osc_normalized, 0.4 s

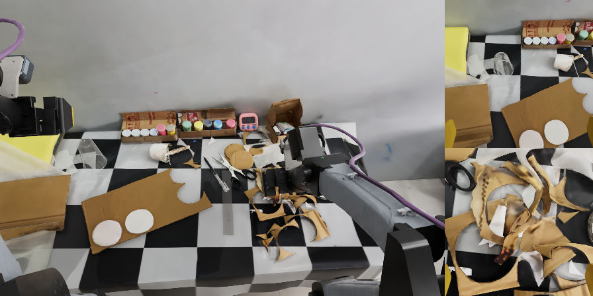R 300 -200 94, 48 3 -88, 4 -100 -1, 91. L 300 317 361, 69 -2 -72, -1 -100 1, 93. Camera -110 2 723, 66 -5 -75, -7 -100 0

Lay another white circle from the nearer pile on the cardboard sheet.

[0.032, -0.282, -0.011, 0.001, 0.003, -0.161, -0.97, 0.000, 0.000, 0.000, 0.000, 0.000, 0.000, -1.00]
